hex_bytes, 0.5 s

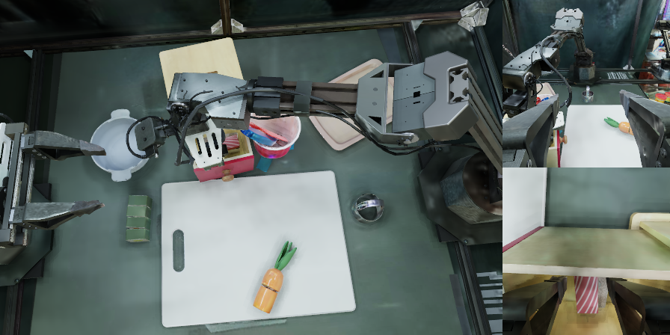R -72 666 251, 8 100 1, -26 1 97, 39. L -194 421 116, 99 -3 10, 10 -7 -99, 63. Camera 715, 0 96 29, 100 0 0

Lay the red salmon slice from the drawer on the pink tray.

80180086C80080080061E800800800800800800000
